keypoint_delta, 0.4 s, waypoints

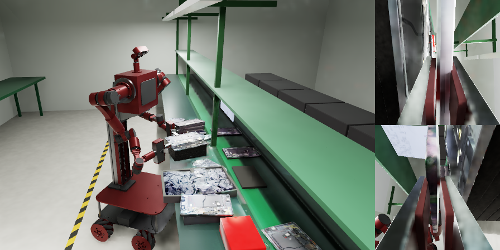R -130 798 1758, 62 -4 79, 4 100 2, 8. L -81 793 1922, 50 0 -87, -4 -100 -2, 8. Camera 911, 0 34 94, 100 0 0

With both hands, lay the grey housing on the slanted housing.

R500508500500506500500491500 L500507500500508500499492500
